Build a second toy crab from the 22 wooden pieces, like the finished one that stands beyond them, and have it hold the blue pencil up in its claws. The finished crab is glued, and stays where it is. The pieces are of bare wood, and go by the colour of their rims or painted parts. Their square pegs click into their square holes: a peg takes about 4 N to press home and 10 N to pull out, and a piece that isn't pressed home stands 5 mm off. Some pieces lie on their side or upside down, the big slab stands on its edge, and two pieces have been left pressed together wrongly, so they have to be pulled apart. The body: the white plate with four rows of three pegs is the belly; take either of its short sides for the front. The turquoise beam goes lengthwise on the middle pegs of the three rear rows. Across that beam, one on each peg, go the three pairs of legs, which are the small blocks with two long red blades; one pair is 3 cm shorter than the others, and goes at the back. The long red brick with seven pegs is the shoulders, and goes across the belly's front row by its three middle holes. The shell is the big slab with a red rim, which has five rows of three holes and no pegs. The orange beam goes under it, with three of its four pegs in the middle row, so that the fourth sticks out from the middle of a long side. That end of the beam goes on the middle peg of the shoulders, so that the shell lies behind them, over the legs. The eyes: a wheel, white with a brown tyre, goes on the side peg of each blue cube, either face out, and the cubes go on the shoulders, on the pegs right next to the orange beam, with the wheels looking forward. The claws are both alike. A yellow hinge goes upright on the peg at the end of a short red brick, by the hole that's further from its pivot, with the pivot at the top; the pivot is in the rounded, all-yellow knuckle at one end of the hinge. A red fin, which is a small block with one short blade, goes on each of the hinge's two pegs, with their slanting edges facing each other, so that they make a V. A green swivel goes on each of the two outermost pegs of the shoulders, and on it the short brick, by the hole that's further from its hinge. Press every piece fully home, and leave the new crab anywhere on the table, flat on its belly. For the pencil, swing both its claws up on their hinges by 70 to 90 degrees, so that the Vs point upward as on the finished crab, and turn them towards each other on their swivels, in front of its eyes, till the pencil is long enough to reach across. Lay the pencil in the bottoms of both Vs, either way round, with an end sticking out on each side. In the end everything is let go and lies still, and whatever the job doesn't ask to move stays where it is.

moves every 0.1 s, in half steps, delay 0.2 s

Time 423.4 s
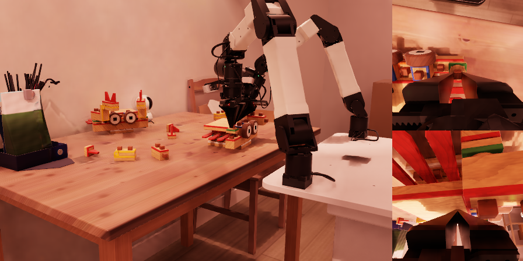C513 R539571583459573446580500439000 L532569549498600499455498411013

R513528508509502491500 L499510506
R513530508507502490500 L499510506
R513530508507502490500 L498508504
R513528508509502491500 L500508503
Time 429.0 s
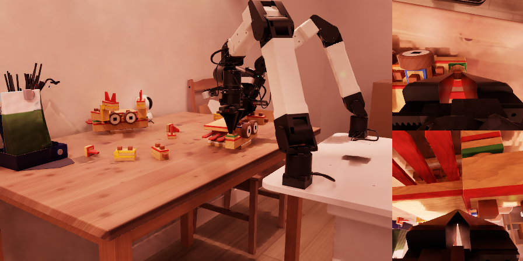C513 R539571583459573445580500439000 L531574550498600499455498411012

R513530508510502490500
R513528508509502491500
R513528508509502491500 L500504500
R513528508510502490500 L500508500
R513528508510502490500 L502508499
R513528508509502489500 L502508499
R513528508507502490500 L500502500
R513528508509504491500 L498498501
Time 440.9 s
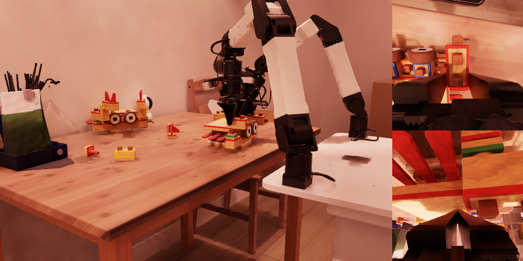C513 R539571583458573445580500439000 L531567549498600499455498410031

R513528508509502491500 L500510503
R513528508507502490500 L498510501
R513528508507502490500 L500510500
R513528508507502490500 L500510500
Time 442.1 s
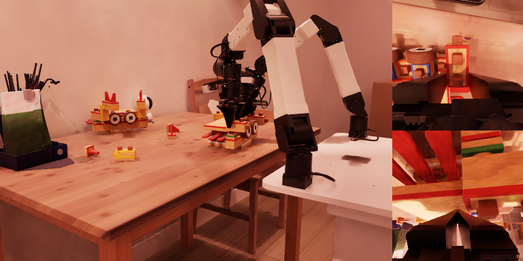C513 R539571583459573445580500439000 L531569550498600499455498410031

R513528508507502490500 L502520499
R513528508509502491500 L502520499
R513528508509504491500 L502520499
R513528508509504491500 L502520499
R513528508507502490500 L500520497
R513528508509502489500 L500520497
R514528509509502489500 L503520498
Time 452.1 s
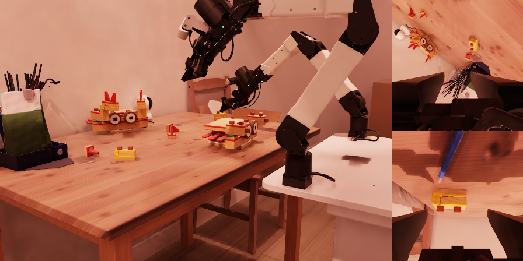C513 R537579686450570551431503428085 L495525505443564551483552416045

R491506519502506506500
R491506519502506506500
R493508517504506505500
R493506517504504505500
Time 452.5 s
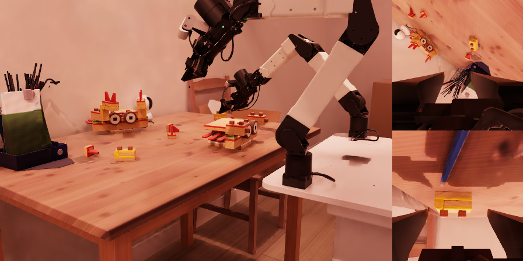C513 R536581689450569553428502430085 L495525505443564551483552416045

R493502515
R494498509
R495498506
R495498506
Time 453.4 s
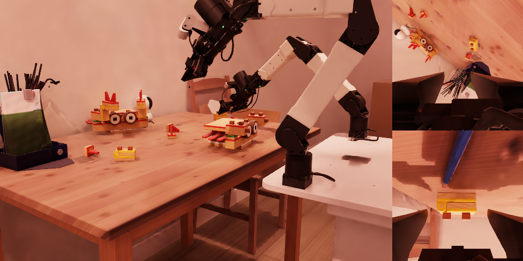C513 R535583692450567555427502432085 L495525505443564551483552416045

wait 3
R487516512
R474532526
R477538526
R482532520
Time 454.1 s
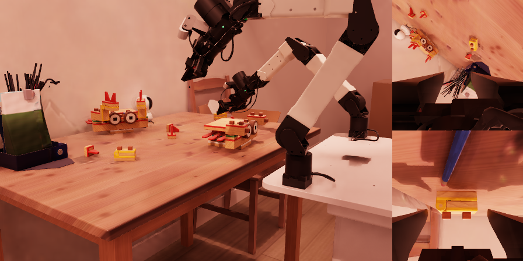C513 R533584694450566556427502432085 L495525505443564551483552416045

R488518514
R493512507
R498508501
R502506499
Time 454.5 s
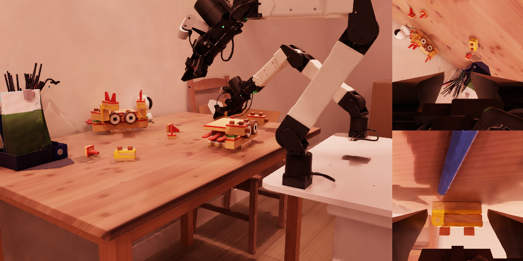C513 R529589698450566556426502432085 L495525505443564551483552416045

R500506497499500498466
R502504499499500498466
R502504499499500498479
R500504497499500498489
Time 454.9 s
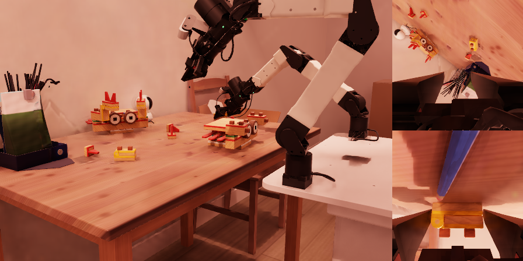C513 R529589698450566556426502432068 L495525505443564551483552416045

R502504499499500498489
R502502499499500498489
R502474496
R504444495
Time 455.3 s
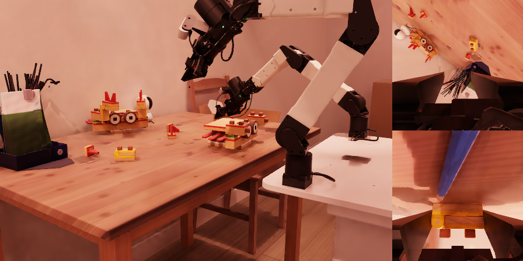C513 R529589698450567556426502432063 L495525505443564551483552416045

R520440473497504500490
R530442456500506503490
R532460449498508501490
R536472447500510503490
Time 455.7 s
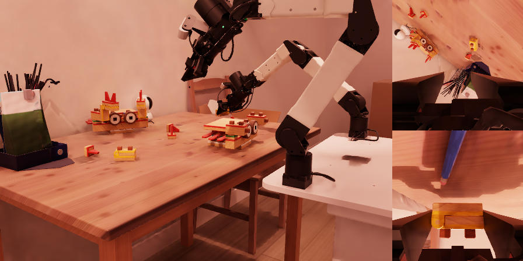C513 R533583694452569555426502433063 L495525505443564551483552416045

R540474446500510503490
R539476447502510503490
R537476449502510503490
R537478446502512503490
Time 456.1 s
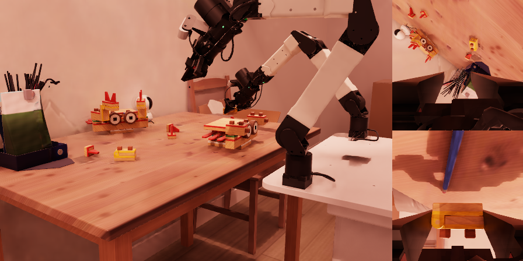C513 R542580681457572555422501437063 L495525505443564551483552416045

R540480446504512505490
R540482446504512505490
R540484446504510505490
R539484447504510505490
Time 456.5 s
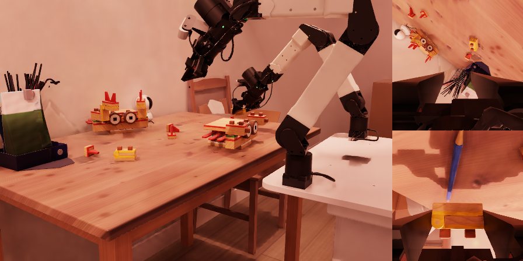C513 R551579669461572557418502442063 L495525505443564551483552416045

R539486447504510505490
R540488446504512505490
R540490446505512504490
R541492448506512505490
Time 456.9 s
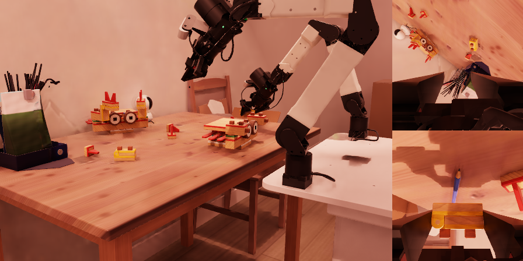C513 R558579659464572559416502446063 L495525505443564551483552416045

R543494447506512505490
R543494447506510505490
R540496449507510507490
R536498457506510508490
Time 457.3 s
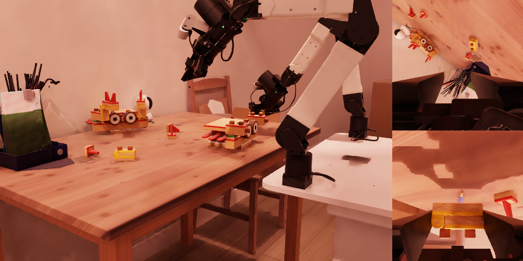C513 R567581647468572562413503451063 L495525505443564551483552416045

R529496464505510506490
R523494474505508506490
R514492485506506505490
R510498490505506504490
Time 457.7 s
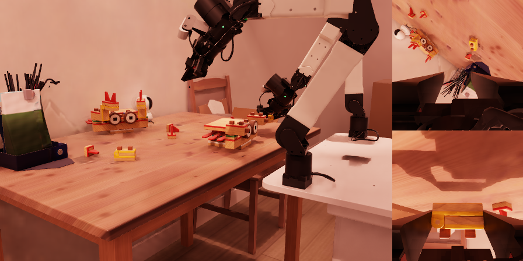C513 R574582637469570565411502455063 L495525505443564551483552416045

R507502493504504505490
R507504493504504505490
R507502493505504504490
R505500494505504504490
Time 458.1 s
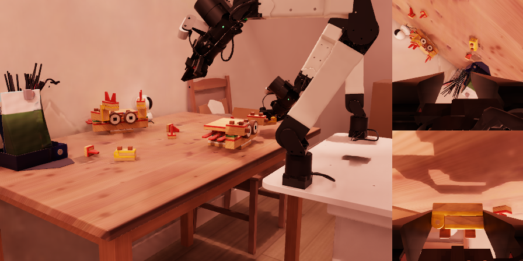C513 R576584635470569566410502456063 L495525505443564551483552416045

R506502495504504505490
R506502495
R503500498
R501494502
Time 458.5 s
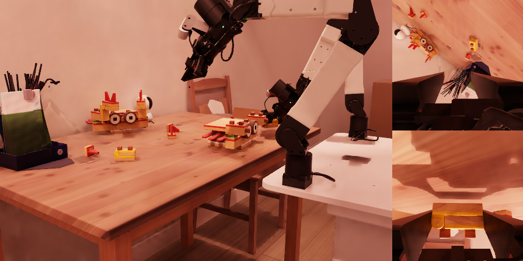C513 R577586633470569566410502457063 L495525505443564551483552416045

R500492503
R500492503
R500492503
R501492502
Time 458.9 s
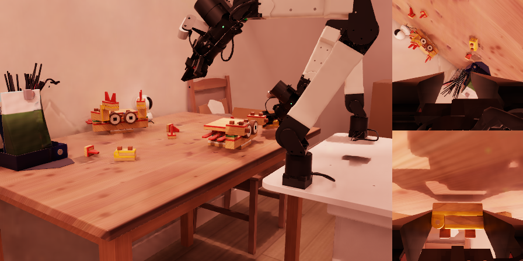C513 R577587633470569566410502457063 L495525505443564551483552416045

R501492502
R500494503
hold
hold
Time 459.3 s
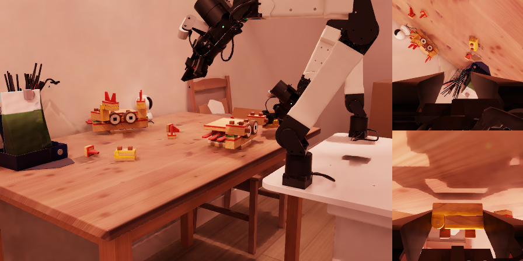C513 R577586633470568567409502458063 L495525505443564551483552416045

hold
R500512500
R501526502
R501526502
R500516500
R500508500500500500516
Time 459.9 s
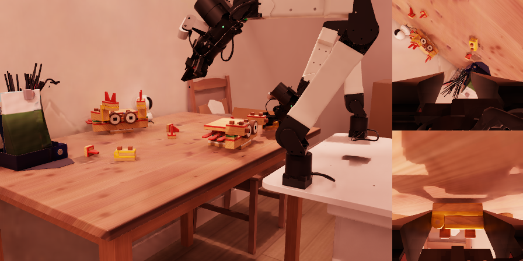C513 R577589633470567568409501458063 L495525505443564551483552416045

R502506499500500497516
R502504499500500497511
R500504497
R500506497
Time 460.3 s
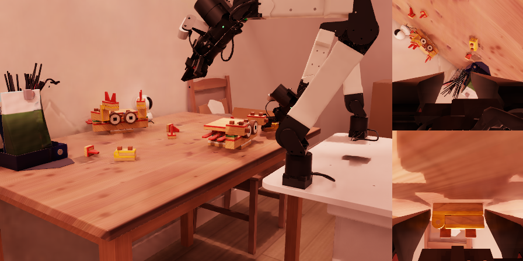C513 R577590634470567568409501459077 L495525505443564551483552416045

R500506497
R502504499
R511480477
R522460455
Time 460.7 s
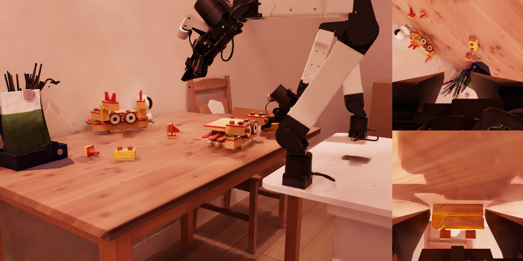C513 R577590634470567568409502459078 L495525505443564551483552416045

R512430462499498498500
R501412477
R470430489499494498500
R454462494498488497500
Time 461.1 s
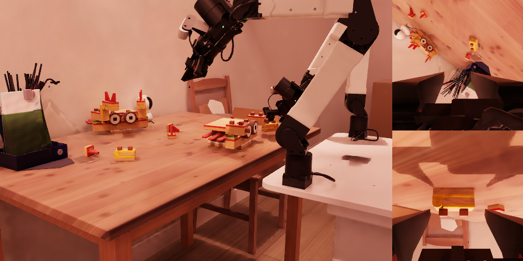C513 R578579627468566568410501457078 L495525505443564551483552416045

R439478495496484498500
R456486494497488500500
R452490495497486500476
R438490496499484498476
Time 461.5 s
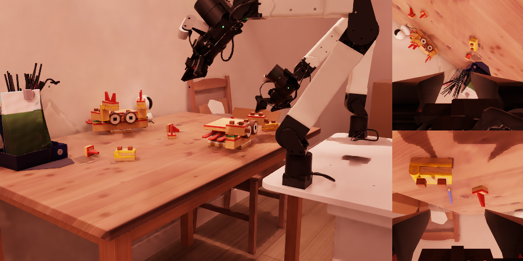C513 R568570627463567565413499451078 L495525505443564551483552416045

R423484496498480501487
R450490496498486501500
R448492496500486503500
R434494498501484502500
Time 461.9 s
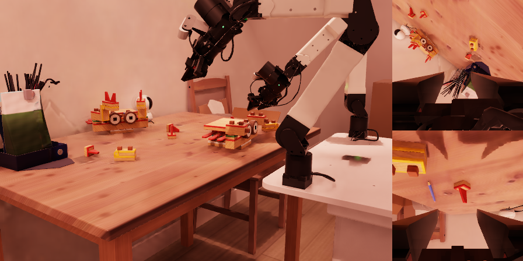C513 R557568626457567560418499443054 L495525505443564551483552416045

R419490497501482504500
R446492497500486503500
R448496496501486504500
R433498496502484503500
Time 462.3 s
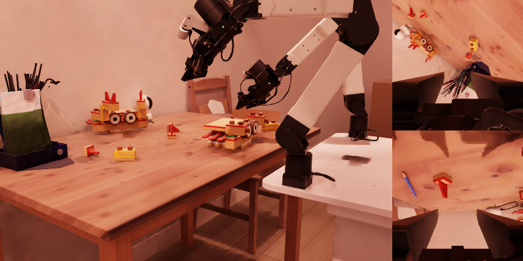C513 R547567626452567557422498437054 L495525505443564551483552416045

R419498494501480504500
R446496494501484504500
R448500496502484503500
R432502498502484503500
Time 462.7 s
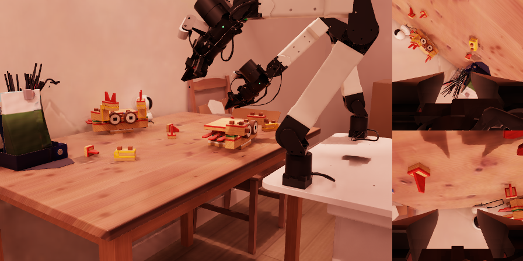C513 R534567626445565552429497429054 L495525505443564551483552416045

R419504497504480505500
R449502498502486503500
R449504498502486503500
R433506499504484505500
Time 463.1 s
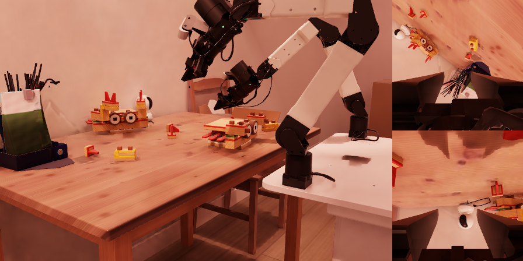C513 R523568626440564548436497423054 L495525505443564551483552416045

R422512497505480506500
R449508498504486505500
R447508499504486505500
R433510499506484505500
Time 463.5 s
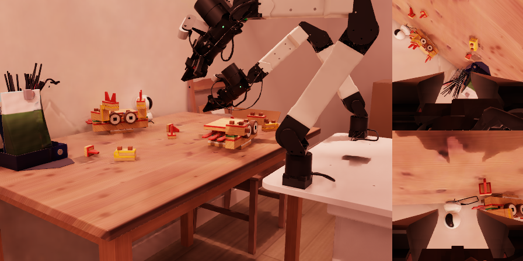C513 R512570626434561544443498418054 L495525505443564551483552416045

R423518499506480505500
R452514498502486503500
R452514498504486505500
R443518499506486505500
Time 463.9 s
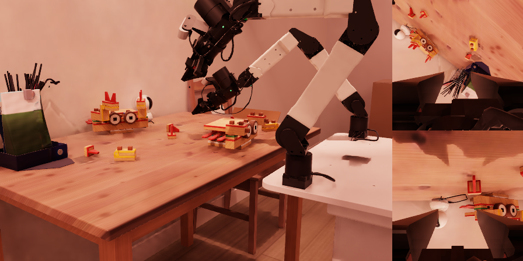C513 R500573626429558539451499413054 L495525505443564551483552416045

R444524498505486504500
R456522497504488502500
R472510498502492503500
R478512501501492502500
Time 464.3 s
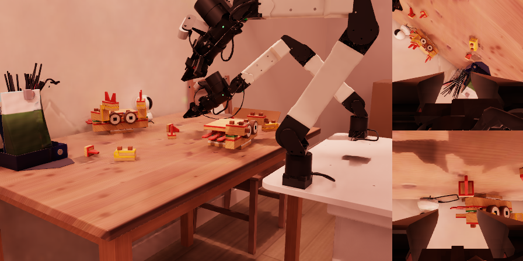C513 R492576626425556537456501410054 L495525505443564551483552416045

R477514502501494502500
R480518502501494502500
R484518502
R484514502
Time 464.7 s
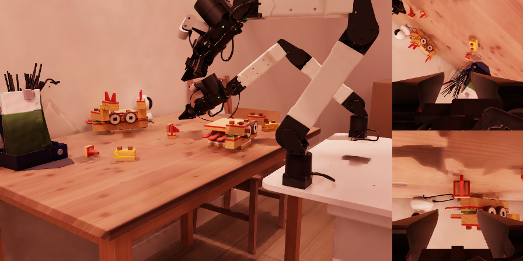C513 R487578626424554535459501409054 L495525505443564551483552416045

R484512502501496502500
R486514501
R486516501501494502500
R490512500
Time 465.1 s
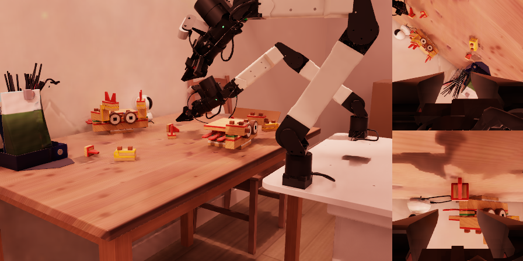C513 R485579626423554535460502408054 L495525505443564551483552416045

R494508499
R496504501
R496502501
R496504501
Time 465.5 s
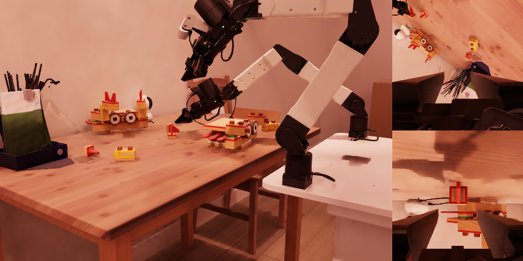C513 R484581626423553534461502408054 L495525505443564551483552416045

R496504501
R498504501
hold
hold
hold
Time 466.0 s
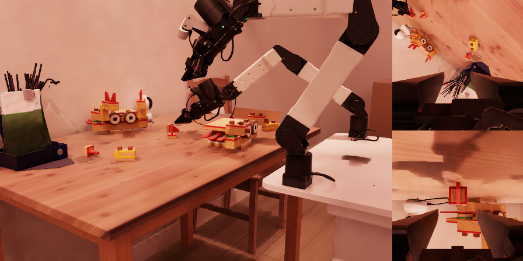C513 R484581627422553533462502408054 L495525505443564551483552416045

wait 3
R481514508
R463528514
R465534513
R473530510
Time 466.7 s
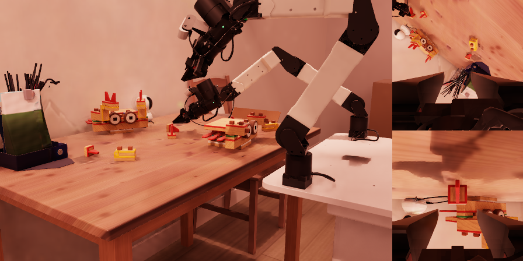C513 R481582628421552533462501408054 L495525505443564551483552416045

R482516506
R489510505
R495506504
R500506500
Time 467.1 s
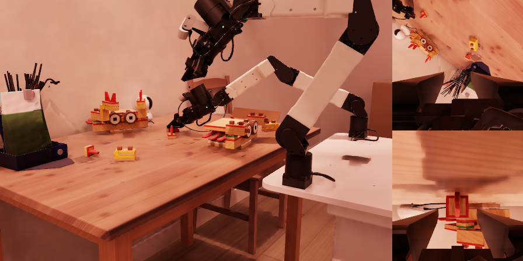C513 R475587630421552533462501408054 L495525505443564551483552416045

R502504499499500498465
R502504499499500498465
R502504499499500498479
R502504499499500498490
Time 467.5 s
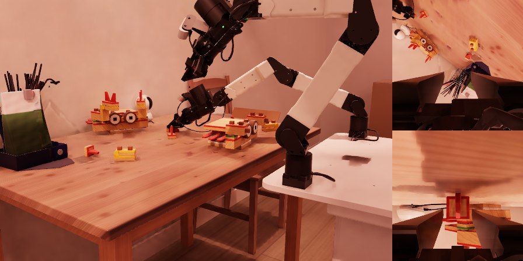C513 R475587630422552533462501408036 L495525505443564551483552416045

R502504499499500498490
R502504499499500498490
R507472500
R512442499
R538444502505500484490
R559456507512500472490
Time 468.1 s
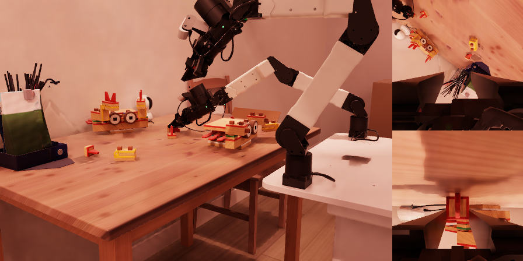C513 R477585630423555532462502407030 L495525505443564551483552416045

R575482508513498463490
R581496510512498462490
R557496508508498474490
R556492506508498474490
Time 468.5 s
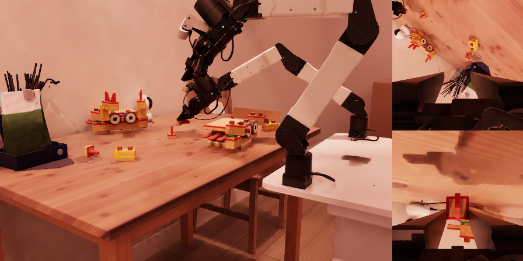C513 R487579630433566534465512407030 L495525505443564551483552416045

R568490505508496470490
R555490507507498475490
R556488509507498475490
R569492507508494470490
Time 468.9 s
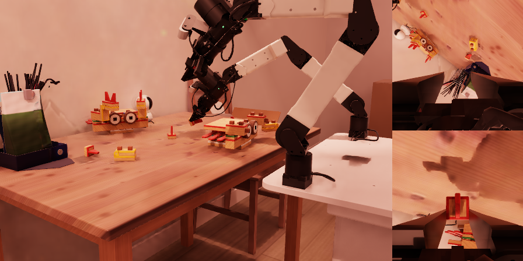C513 R501578631447577535472523407031 L495525505443564551483552416045

R556490506507496475490
R557488508507496475490
R569492507505494469490
R556490506504494475490
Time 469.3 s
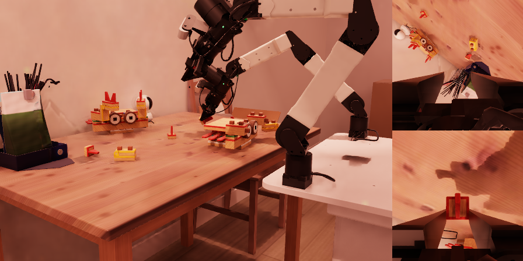C513 R511578632458584536479529407031 L495525505443564551483552416045

R559490507506494474490
R571490506505492469490
R558490505504494475490
R559488507501492474490
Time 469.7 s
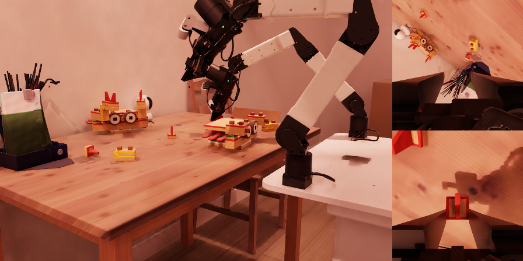C513 R522577632473589535489534406031 L495525505443564551483552416045

R570490504501490470490
R560490504501492474490
R561490505501492474490
R570490504499490468490
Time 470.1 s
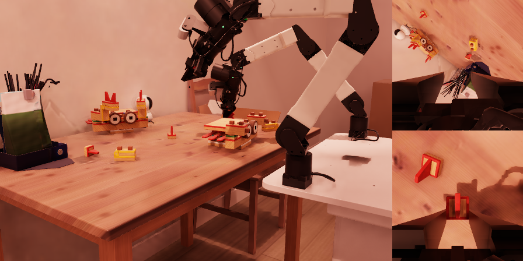C513 R534576633487593534500535406031 L495525505443564551483552416045

R558488505500492476490
R562488504498490474490
R570488504498488470490
R560490504498490474490
